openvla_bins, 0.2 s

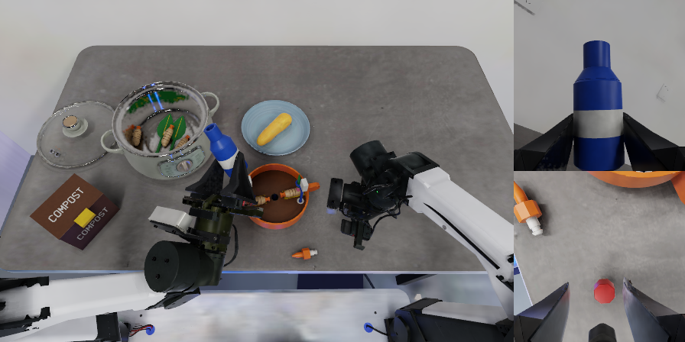R 201 113 687, -18 46 87, 27 -83 50, 42. L -43 -18 494, 21 -96 19, 78 5 -63, 38. Camera 739, 0 -47 -88

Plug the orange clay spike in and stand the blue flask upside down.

112 134 119 131 118 109 121 128 128 128 128 128 128 0
